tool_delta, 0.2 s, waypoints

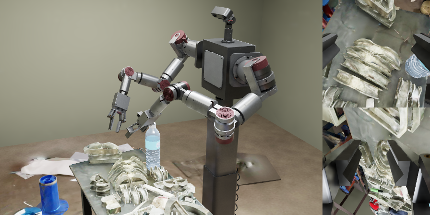R -256 778 1795, -20 75 -64, 81 49 32, 31. L -130 713 1584, -48 73 48, 71 0 70, 81. Camera 966, 0 34 94, 100 0 0

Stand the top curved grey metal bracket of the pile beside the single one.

R539478538498497544496 L500500500500500500502
